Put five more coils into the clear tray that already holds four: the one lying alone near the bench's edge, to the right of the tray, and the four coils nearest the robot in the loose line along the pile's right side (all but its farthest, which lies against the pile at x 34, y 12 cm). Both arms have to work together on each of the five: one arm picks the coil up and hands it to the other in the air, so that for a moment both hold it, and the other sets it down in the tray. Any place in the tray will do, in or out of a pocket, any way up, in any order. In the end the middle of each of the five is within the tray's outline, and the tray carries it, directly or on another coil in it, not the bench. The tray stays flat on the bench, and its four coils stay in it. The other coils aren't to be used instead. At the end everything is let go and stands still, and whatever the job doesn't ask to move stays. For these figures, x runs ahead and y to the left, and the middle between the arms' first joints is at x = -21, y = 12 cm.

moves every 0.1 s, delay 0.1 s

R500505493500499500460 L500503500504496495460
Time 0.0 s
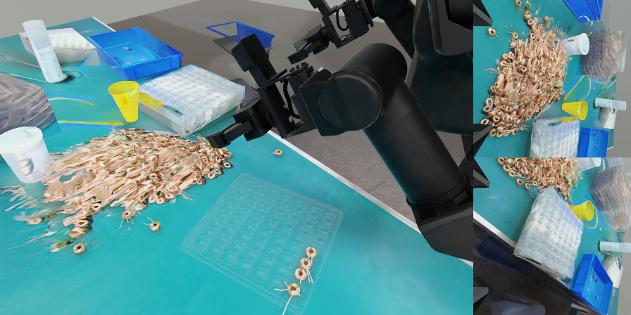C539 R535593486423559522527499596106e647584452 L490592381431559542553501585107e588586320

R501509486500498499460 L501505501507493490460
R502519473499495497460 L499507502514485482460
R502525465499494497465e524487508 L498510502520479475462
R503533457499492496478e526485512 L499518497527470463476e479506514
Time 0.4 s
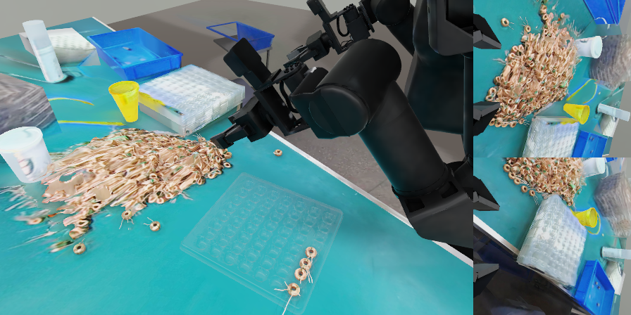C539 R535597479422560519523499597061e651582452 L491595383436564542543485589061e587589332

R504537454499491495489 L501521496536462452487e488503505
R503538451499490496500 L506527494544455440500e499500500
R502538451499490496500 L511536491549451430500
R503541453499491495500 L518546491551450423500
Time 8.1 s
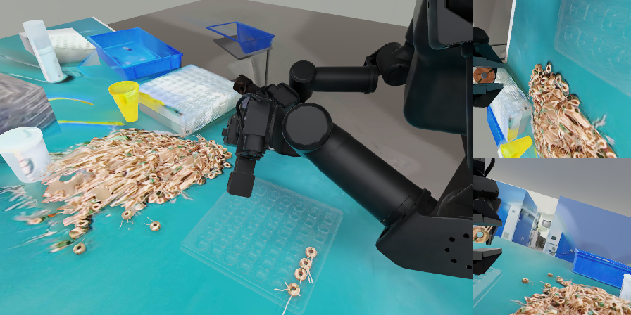C539 R494611415433503425477594524029e610588459 L497615403478566572405469500020e576584313

R509517528533515502500e539498517 L498516448465523524490
R512526523537516502500 L498519445460526527490
R513532512536515501500 L501523446459527526490
R512535509537516501500 L502525449459528526490e483468472
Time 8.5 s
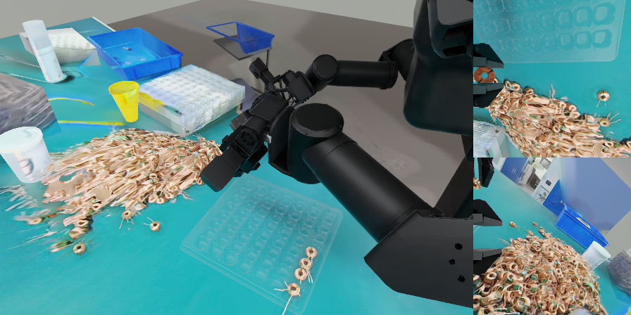C539 R496621428418533454486567573029e624588462 L494621381468586539430451551020e565571294

R509537503537516501500 L503530451458528526490e491477482
R507539498536515501500e500502484 L504535452459526525490
R503535494529512501500e489503488 L506535462465522520490
R499531493523509500500 L507534471470518516490
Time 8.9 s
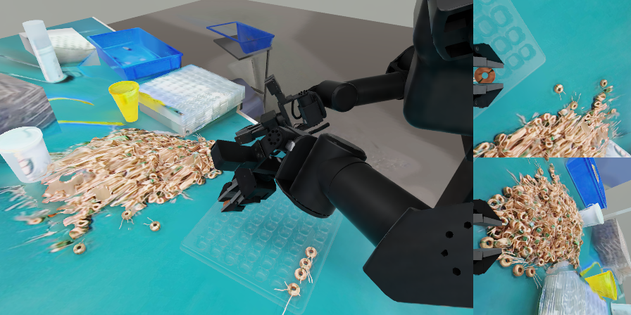C539 R498636434410544499508518598029e628589456 L493631362441581504475477594020e560562286

R497520495513506500500 L504525484481512511490
R497513495505502500500 L504519493489507506490
R498506499e491500508 L501509498495503503490
R499501498e494500510 L501505499
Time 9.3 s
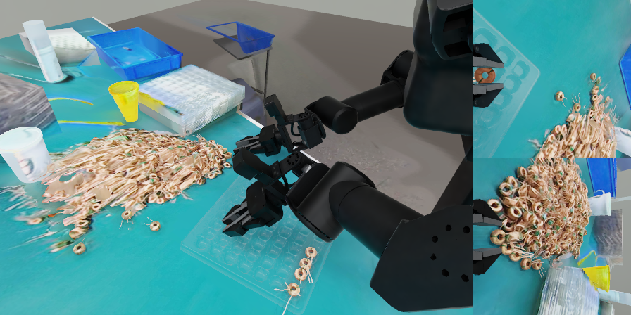C539 R497644432410542514515501599029e623590451 L494640356429571495492499600020e561563287

hold
hold
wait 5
R494504501 L500503506
R487507502 L500507512
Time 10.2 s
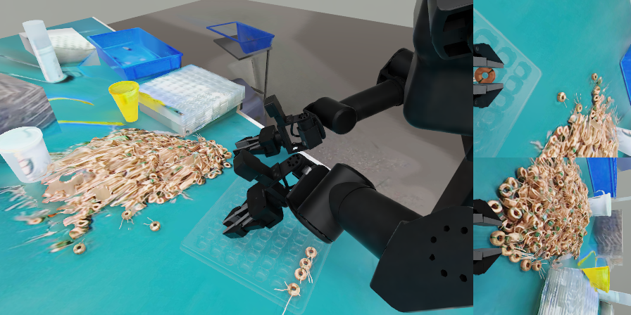C539 R497644432410542513515500599029e621590454 L494641356429570495492500600020e561564288

R483507502 L500509512
R483506503e477499508 L500509509
R487505503e480498511 L500507505
R490503502 L500505503
